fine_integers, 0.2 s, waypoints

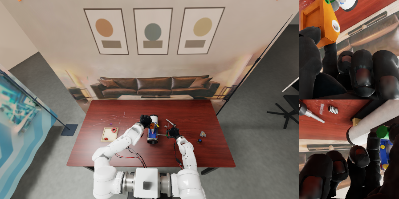R 424 -157 143, -2 64 -77, -100 -3 0, 12, tips -47 -143 167, -21 -159 156, -30 -151 102, -14 -149 95, -2 -130 70. L 420 0 360, 13 -41 -90, 98 -11 19, 14, tips -18 142 198, -6 156 185, -1 133 118, 2 131 100, 14 126 83. Camera -71 -30 1282, 63 4 -77, 4 -100 -2
42380,-15700,14344,-18519,17906,6740,1177,-4694,-14297,16652,-2087,-15930,15553,-3021,-15070,10179,-1382,-14913,9514,-249,-13008,6975,42025,-33,35981,20639,17759,-2459,1372,-1766,14230,19773,-597,15552,18484,-89,13310,11777,227,13132,9970,1423,12589,8322

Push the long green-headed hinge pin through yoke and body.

42347,-15708,14406,-18501,17902,6742,303,-4737,-14322,16642,-2151,-16049,15639,-3022,-15070,10178,-1383,-14913,9513,-259,-13006,6954,42025,-33,33481,20752,17821,-2522,804,-1813,14235,19777,-606,15571,18496,-90,13310,11776,218,13135,9958,1434,12584,8336
